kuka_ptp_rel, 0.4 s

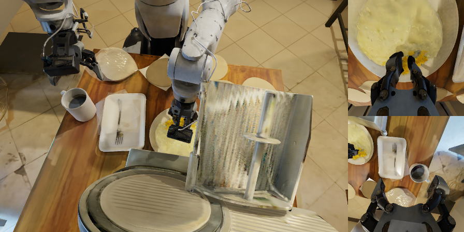R joints -17 -35 17 -114 -19 49 67, 461 -196 178, 46 7 -88, 14 -99 0, 119. L joints 47 -95 -68 -62 80 5 -80, 521 95 18, 23 -7 -97, -26 -96 1, 10. Camera 813 73 664, -45 0 -89, 0 100 0

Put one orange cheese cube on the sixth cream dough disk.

R: GRIP(119.7)
L: PTP_REL {A1 2.36, A2 2.11, A3 1.86, A4 -10.38, A5 -0.54, A6 0.38, A7 -6.62}
L: GRIP(6.8)
